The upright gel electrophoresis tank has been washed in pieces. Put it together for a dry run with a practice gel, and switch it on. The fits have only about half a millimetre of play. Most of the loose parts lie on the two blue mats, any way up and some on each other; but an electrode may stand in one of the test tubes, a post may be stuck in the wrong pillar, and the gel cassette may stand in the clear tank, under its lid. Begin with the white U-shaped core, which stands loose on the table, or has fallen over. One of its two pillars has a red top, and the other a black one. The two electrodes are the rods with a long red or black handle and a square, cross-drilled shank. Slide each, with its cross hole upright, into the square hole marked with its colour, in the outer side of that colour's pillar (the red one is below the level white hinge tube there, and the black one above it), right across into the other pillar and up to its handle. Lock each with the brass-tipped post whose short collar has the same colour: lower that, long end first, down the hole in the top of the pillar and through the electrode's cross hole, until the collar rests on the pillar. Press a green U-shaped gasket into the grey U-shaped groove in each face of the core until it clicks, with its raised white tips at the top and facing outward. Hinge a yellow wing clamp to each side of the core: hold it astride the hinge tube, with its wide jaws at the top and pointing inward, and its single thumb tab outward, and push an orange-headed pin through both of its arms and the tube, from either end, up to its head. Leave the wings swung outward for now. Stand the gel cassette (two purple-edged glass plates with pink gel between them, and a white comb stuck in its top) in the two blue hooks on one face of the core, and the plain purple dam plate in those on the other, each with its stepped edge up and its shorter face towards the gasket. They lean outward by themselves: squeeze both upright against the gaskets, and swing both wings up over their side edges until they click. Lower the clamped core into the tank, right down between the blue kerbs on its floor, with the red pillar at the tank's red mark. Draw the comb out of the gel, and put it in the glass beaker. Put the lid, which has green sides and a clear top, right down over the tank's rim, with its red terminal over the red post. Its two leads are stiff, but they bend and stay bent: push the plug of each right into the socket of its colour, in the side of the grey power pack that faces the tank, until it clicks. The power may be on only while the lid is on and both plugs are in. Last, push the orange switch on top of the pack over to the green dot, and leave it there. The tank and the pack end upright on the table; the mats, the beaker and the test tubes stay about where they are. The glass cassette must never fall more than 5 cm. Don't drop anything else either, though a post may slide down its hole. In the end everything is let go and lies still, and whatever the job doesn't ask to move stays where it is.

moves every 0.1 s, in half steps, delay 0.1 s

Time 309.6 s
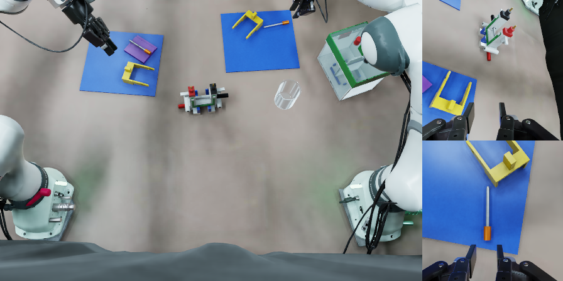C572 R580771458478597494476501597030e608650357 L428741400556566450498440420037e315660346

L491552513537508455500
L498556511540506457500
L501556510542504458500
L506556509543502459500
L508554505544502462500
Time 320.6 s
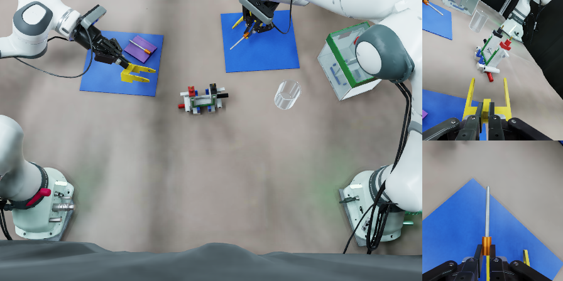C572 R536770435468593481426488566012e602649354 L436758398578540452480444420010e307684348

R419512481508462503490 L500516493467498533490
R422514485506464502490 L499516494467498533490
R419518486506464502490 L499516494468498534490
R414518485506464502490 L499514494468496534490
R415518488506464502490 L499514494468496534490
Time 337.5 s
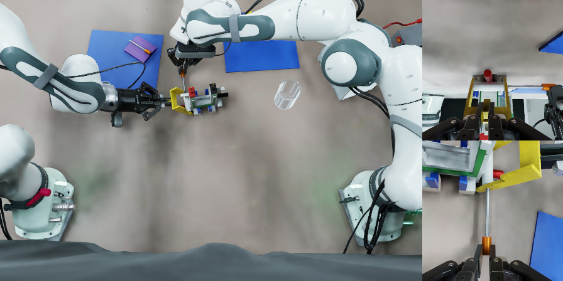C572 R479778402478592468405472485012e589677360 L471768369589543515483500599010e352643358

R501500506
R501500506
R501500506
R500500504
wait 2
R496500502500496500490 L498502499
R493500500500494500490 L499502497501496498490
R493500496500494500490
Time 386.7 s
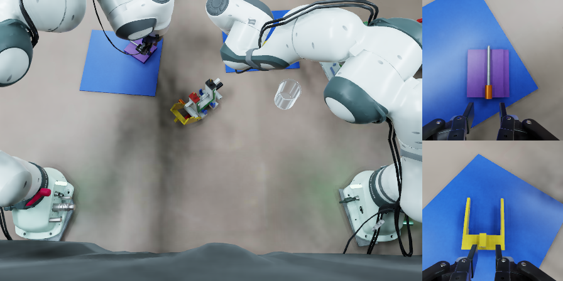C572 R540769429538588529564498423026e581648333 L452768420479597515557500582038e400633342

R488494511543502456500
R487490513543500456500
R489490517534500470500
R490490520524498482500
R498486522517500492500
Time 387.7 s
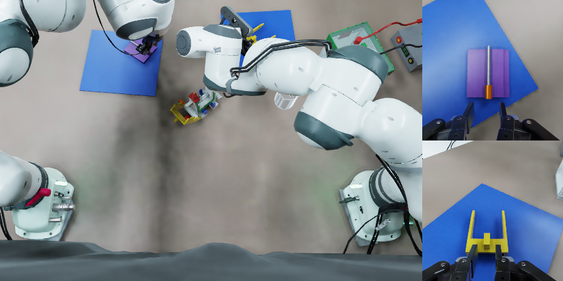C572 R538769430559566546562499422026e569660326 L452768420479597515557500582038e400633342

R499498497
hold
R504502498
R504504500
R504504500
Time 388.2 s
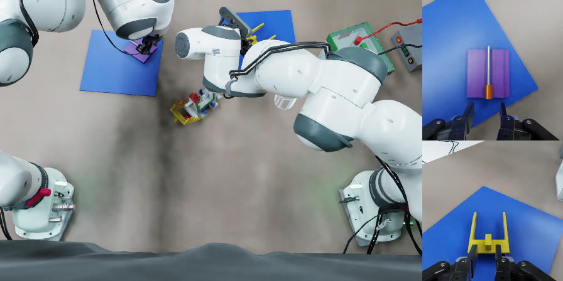C572 R538768430559565548563501422026e568660325 L452768420479597514557500582038e400633342

R503502499
hold
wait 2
R508508505 L496518502502498501493
R515516510 L494532506502498501493
R517522514 L491544506502496501493
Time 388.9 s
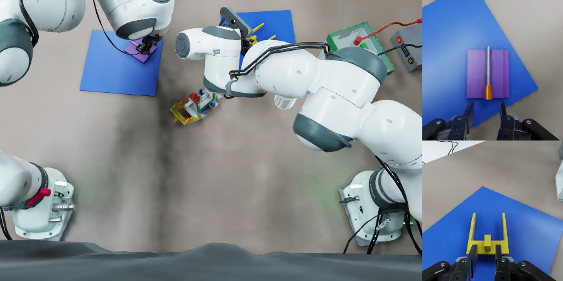C572 R538768430559565548562500422026e568660325 L452768420479597515558500582034e400633343

R515522514 L493546507
R512524518 L496544509504496498500
R510522518 L499538513504496498500
R508520517 L501532513504496498500
R506518516 L501526513504496498500
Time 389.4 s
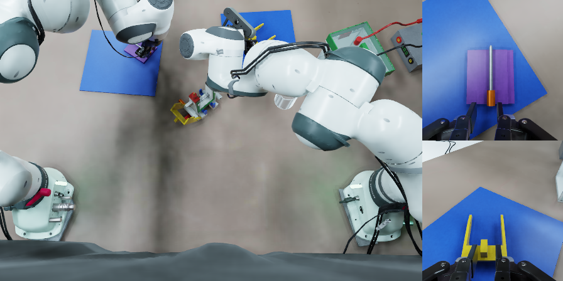C572 R542771431560564547562500422026e568661326 L450774420477596514558502581030e401636345

R502514511 L502524511504496498500
R499510509 L502524511505496496500
R497508508 L501526513505494496500
R497506508 L502524511504494498500
R497506508 L502518508504496498500
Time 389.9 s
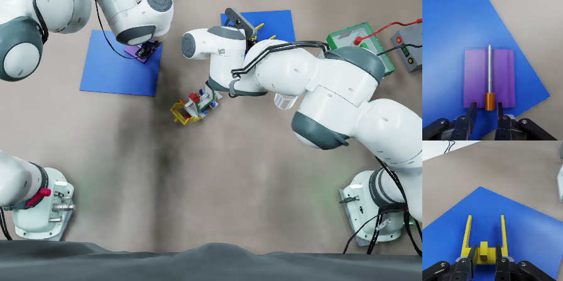C572 R543772432560564547562500422026e568662326 L449777421477596514558502582030e401637347

R498506506 L503514509504496498500
R501504503 L505510508504496498500
L505508508504496498500
L505508508504496498500
R498502496 L505508508
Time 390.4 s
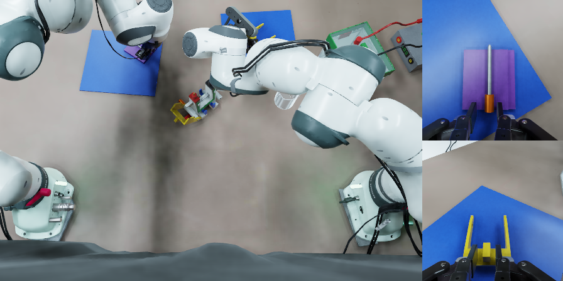C572 R543773434559565548563501422026e568662327 L449778422477596514557501582030e402638347

R498502496 L504506505
L503504502
hold
hold
hold
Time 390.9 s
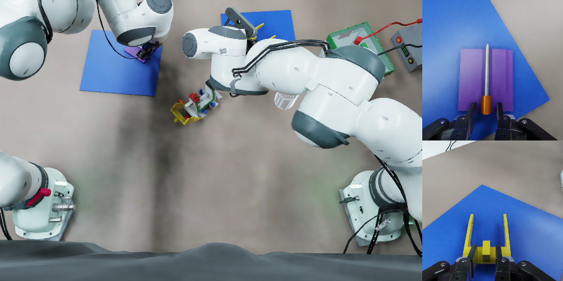C572 R542773433559565548563501422026e568662327 L450780422478596515556500583030e402639348

hold
hold
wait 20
R500498500498498499473 L499498497500500500469
R500498500498498499473 L499498497500500500469
R500498500498500499473 L499498497500500500470
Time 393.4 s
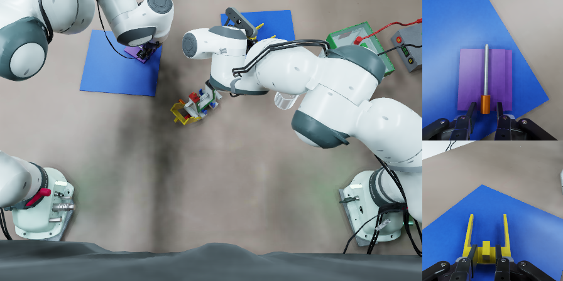C572 R542773433559565548563501422019e568662327 L450779423478596515556500583022e403639348

R500498500497500501488 L499498497500500500486
R500498500497500501490 L499498497500500500487
R500498500497500501490 L499498497500500500487
R500498500498500499490 L499498497500500500487
hold
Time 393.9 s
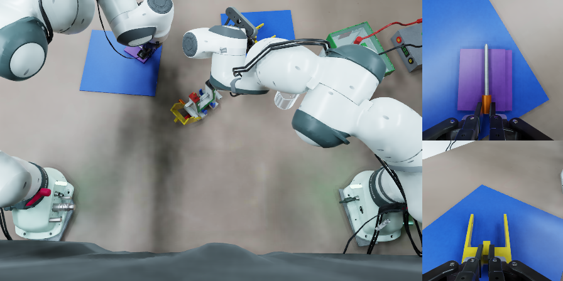C572 R542773433559565548563501422010e568662327 L450779423478596515556500583013e403639348

hold
hold
hold
hold
hold
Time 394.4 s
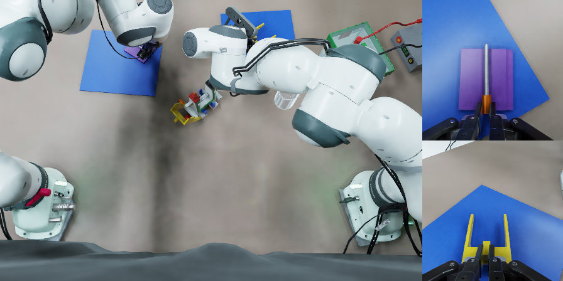C572 R543773433559565547563500422010e568662327 L450779422478596515556500583013e402638347

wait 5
R501470498 L500466500
R501436498 L500432500
R498414489495500508490 L504390498
R494402480490498515490 L508362491
R497422472486498522490 L513362484
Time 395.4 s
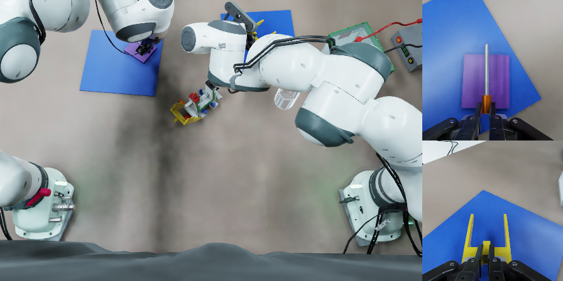C572 R541766434558566547563500422010e570658327 L450770423476596517556499583013e400635344

R506450466481498526490 L515376476493502496490
R508478465479498529490 L517394473493504496490
R507498471482498524490 L514434475492504495490
R505506474483498527490 L518440476492504495490
R500506474482498529490 L521438475490504493490
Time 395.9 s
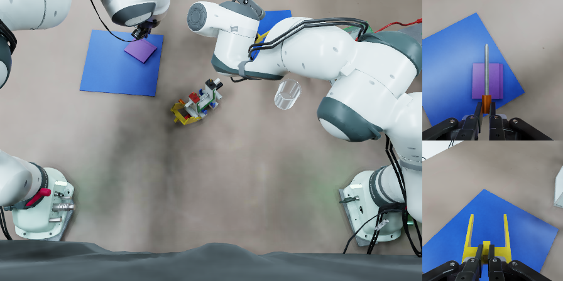C572 R540755431549577541564501423010e578646326 L451747422475595519557498582013e395626334

R497502472480498530490 L525426476490504493490
R497500475484498525490 L525436480493504493490
R497496475483498527490 L537434476493504493490
R495498471482498529490 L549434468493506493490
R493498470479498532490 L559432460493506493490
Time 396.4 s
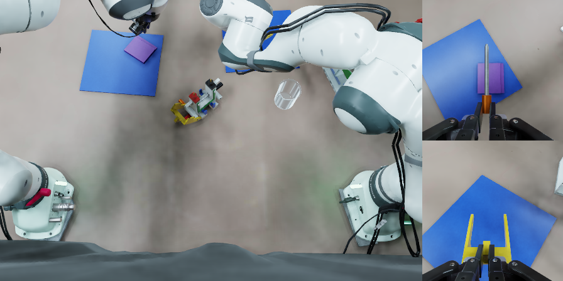C572 R540755428538586533564501424010e584641327 L453735418476595519559499581013e392622328

R497500475485498526490 L554448468493506493490
R497498475485500526490 L564460460490506493490
R495500471484500528490 L575472451490504493490
R490502467482498531490 L590478442490506493490
R495502475485498526490 L579484451490504493490
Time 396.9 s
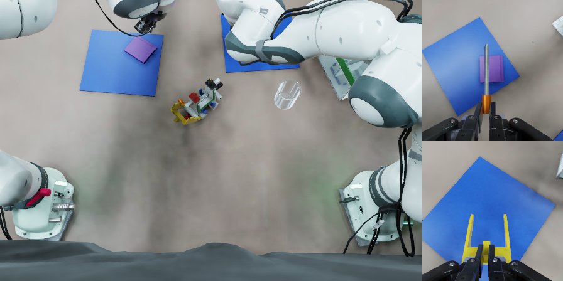C572 R538754425525594524565502424010e590637328 L460726412476595520561499579013e392621324

R497500475485498526490 L584492447493502493490
R496500473484500528490 L587498447493500493490
R493500470483500530490 L594504439491500492490
R496500476488500526490 L582506451490500493490
R496500476488500526490 L588508449490500493490
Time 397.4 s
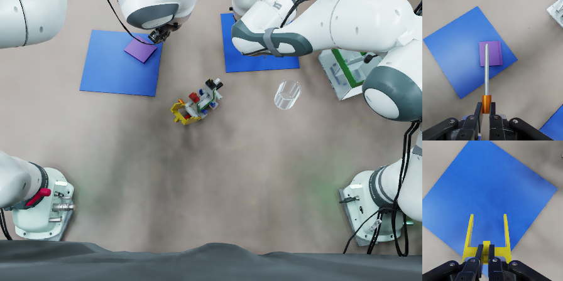C572 R537755421511599514565503424010e596634330 L471723402477595521564498577013e394621322

R495500475487500527490 L593512448489500495490
R494500472483500530490 L602514442489500495490
R497498479488500526490 L590514453489500495490
R500496481488502526490 L594514451492500495490
R497496479488502526490 L594514451492500495490
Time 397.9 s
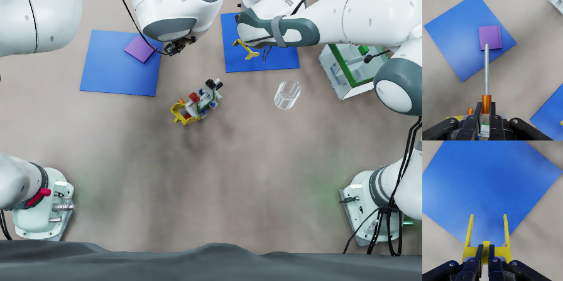C572 R535755417496600503566505425010e600632331 L482723392478595521566498575013e398622322

R496498473486502529490 L600512445491502496490
R499498480489502524490 L586512456492502497490
R500498481489502524490 L590512453492502497490
R500498481488502526490 L593512453494502498490
R498498477485502526490 L600512448494502498490
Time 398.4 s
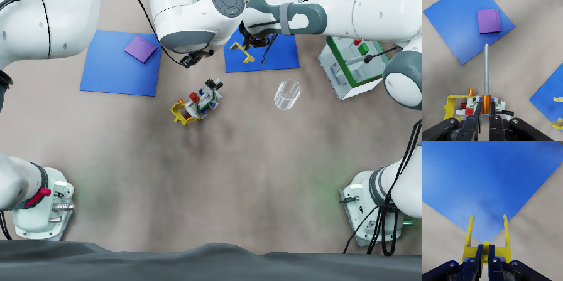C572 R534755414482598494566507425010e604631333 L494723382479596520567499574013e403624323

R502498482489502521490 L587512461
R503496481487504520490 L591514459
R501496477485502524490 L592516457497502498490
R501494472483502527490 L599516450
R504496479487502520490 L587516458
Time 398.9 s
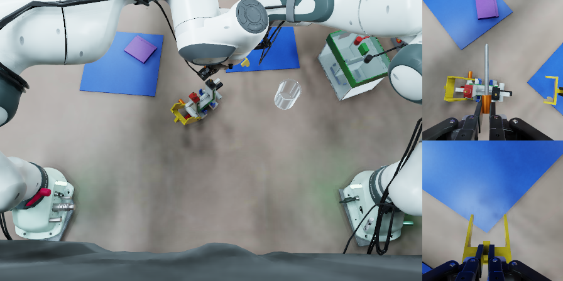C572 R532755411468593485565510425010e606631335 L505723373480596520568499573013e409628324

R506496480485504519490 L587522454496504500490
R502498478483504522490 L590528453496504500490
R500498474481502526490 L597534449494504498490
R505502482487504520490 L584534459494502498490
R505504484485504519490 L577552462
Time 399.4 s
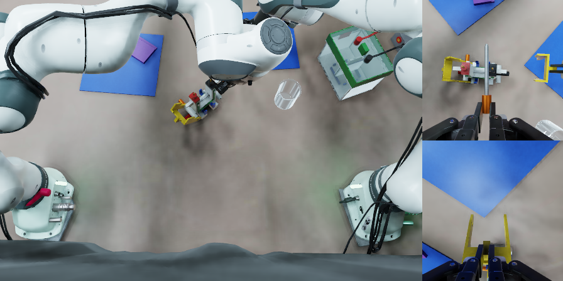C572 R531754407455586475565512425010e609631337 L517724364481596521571498571013e416633325

R500506481483504522490 L572570466494502501490
R497506479481502526490 L573584464
R499510487485504519490 L562572471
R500514488485504519490 L556582476496502500490
R497514486483504522490 L549590484497504498490
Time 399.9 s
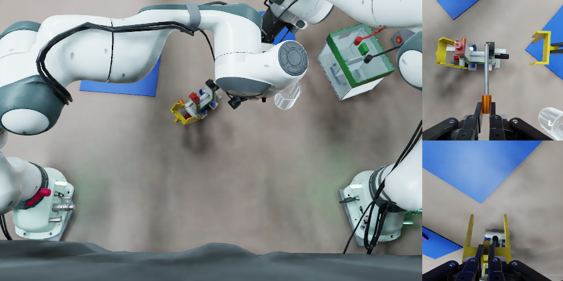C572 R530752403445576466564513424010e612631339 L525733358480596520572500570013e424640326

R495512482479504525490 L546602487
R499514490484504518490 L541584488
R498514492481504521490 L538592489497502498490
R493510488479504525490 L537596491498504499490
R490508489481504526490 L536590492
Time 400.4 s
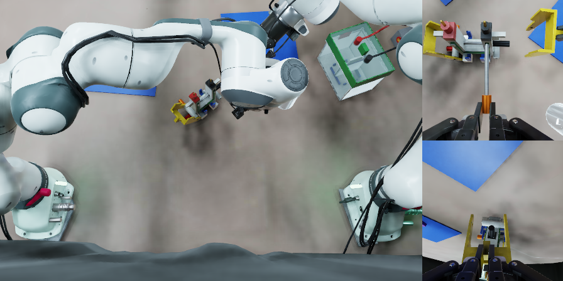C572 R529752399436564458563514424010e613633343 L528746356480596520573501568013e429646328

R490508489476504530490 L535598490
R489508488473502535490 L536602488
R484510480474502533490 L537600491
R482514476477504528490 L537598491498502496490
R484516485485506516490 L535574494
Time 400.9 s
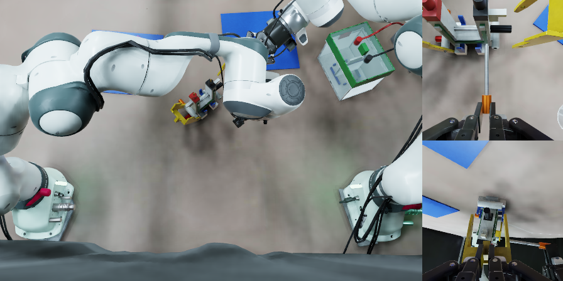C572 R528751393426544449562516423010e615637349 L530761354480596520574501567013e433651329

R482528488490506508490 L530566498
R484534492493504503490 L526560500
R484538495497504501490 L525556502
R488534500497506501490 L523548501
R491530506498506499490 L522546500
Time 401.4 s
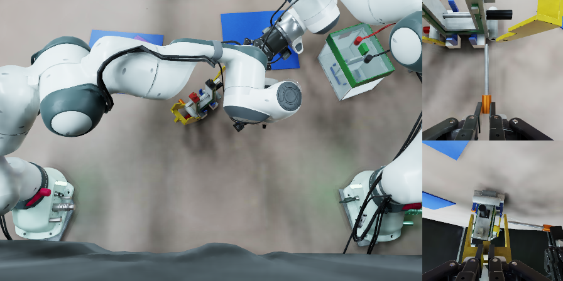C572 R525753389424537447562516423010e615640352 L531769354481596519575501566013e435656330

R495526511497508498490 L521544501
R497522512498508496490 L521544501
R497520512498508496490 L519546503
R497520512498508496490 L518546502
R497520508498506496490 L519546500
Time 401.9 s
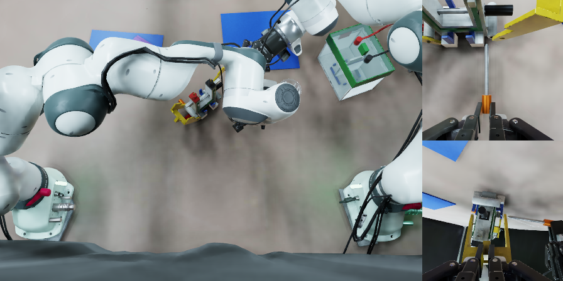C572 R524755389423536447561516422010e615641353 L531773355481596519575501566013e436657331

R498516506 L519542500
R498508503 L518536498
L520530499
R499496502 L521526497
R499496502 L521526497
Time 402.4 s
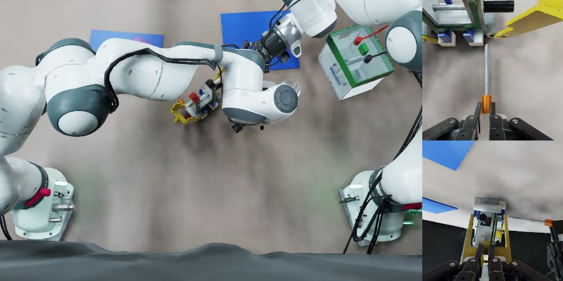C572 R524757390422536449559515421010e614643354 L531775355481596519575502566013e436659331

L520526499
L518524498
L514518497
L508510498
hold
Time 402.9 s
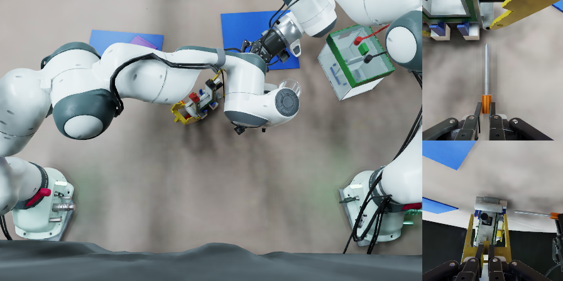C572 R524757390422536449559515421010e614643354 L533778354482596520575500566013e438661330

L499496502
L496494502
L496494500
L494496498
L494496498
L494496498
L494496498
L494496498
L494496498
R501502498 L494496498
R499504497 L494496498
R499506497 L492496497
R498508496 L492498497
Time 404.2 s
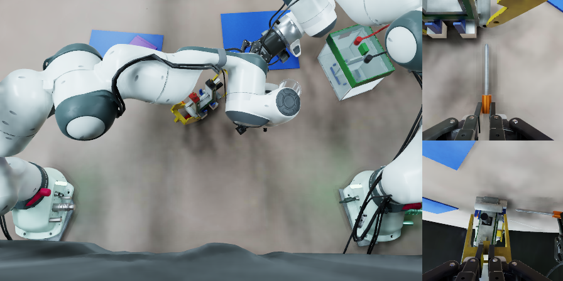C572 R524757390422536449559515421010e614643354 L534778355483596520575500566013e439662330

R496512495 L492500497
R496514495 L495500497
R497516493 L498500496
R497518493
R496520495
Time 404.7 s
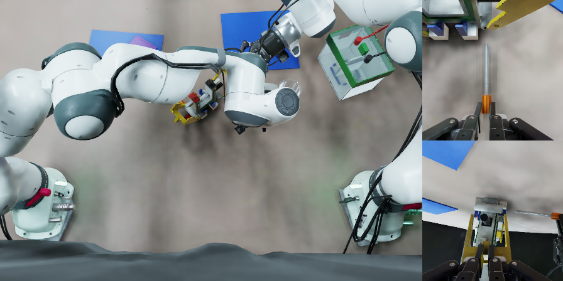C572 R523757390423537449559515421010e614643354 L533778355482596520575500566013e438661330

R496520495
R494518498
R493514500
R493512503
R492510505
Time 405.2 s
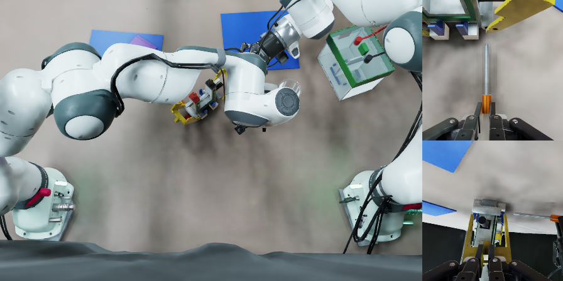C572 R523759389423538449559514421010e613643354 L533778355482596520575500566013e438661330

R490510508498500499490
R489510510497498498490
R486510510495498497490
R487512513493496496490
R488514511492494495490
R491516511492492495490
R493516510492490495490
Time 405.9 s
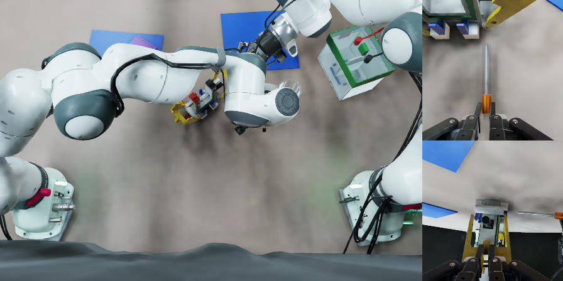C572 R521758390424538448559510420010e613644355 L533778354482596520575500566013e438661330

R493516510492490495490
R493516510492490495490
R493516510492490495490
R492518509492490495490
R492518509490488493490
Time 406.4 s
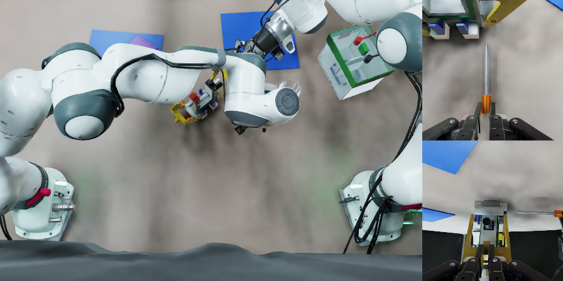C572 R520759391427539444562504422010e611647356 L533778354482596520575500566013e438661330

R493520507492490495490
R496522507492490497490
R498522506494492498490
R502520504496494500490
R504516505497494501490
